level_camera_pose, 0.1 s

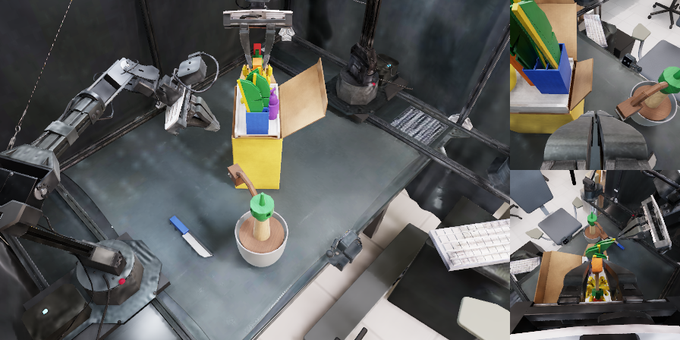R 3 542 744, -1 68 -73, -100 1 1, 20. L -91 623 634, 75 66 1, 1 0 -100, 0. Camera 918, 0 78 63, 100 0 0
R501635436499568427400501501020 L477656408575566501501500400000

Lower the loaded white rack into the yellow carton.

R501644436499568427400501502000
